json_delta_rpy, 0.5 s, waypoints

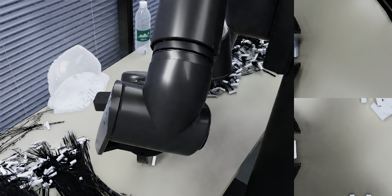R 127 65 39, 0 0 -100, -73 -68 0, 43. L 135 210 28, 0 1 -100, 50 -87 -1, 42. Camera -246 665 707, 49 -60 -63, -77 -63 0

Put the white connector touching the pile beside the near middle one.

{"right": {"position": {"x": 125.5, "y": -75.3, "z": 12.6}, "rotation": {"roll": 0.3, "pitch": -0.4, "yaw": -31.1}}, "left": {"position": {"x": -13.5, "y": 25.6, "z": 43.9}, "rotation": {"roll": -0.1, "pitch": 0.1, "yaw": -0.1}, "grip": 1.00}}
